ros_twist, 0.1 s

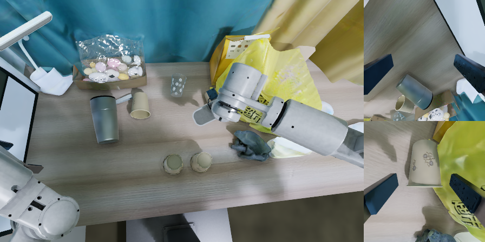R 570 -139 79, 42 -24 -87, 28 -88 38, 79. L 412 429 178, 2 1 -100, 64 77 2, 94. Camera 312 75 704, 30 -12 -94, -10 -99 10

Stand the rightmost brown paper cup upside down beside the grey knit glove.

right_twist: {linear: {x: 0.004, y: 0.009, z: -0.008}, angular: {x: 0.00, y: 0.00, z: 0.00}}
right_gripper: {position: 0.078}
left_twist: {linear: {x: 0.000, y: 0.000, z: 0.000}, angular: {x: 0.00, y: 0.00, z: 0.00}}
left_gripper: {position: 0.094}
